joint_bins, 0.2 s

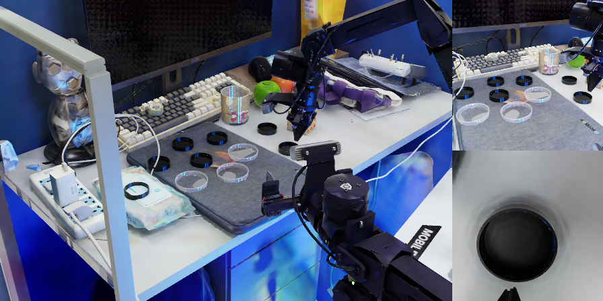R joints 18 120 95 -56 0 0, 415 -171 46, 11 4 -99, 30 -95 -1, 0. L joints -19 3 2 3 15 2, 214 183 199, 83 -56 1, -56 -83 -1, 88. Camera -198 897 725, 53 -68 -51, -79 -62 0

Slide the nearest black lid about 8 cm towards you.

128 136 127 138 128 128 0 128 128 128 128 128 128 255
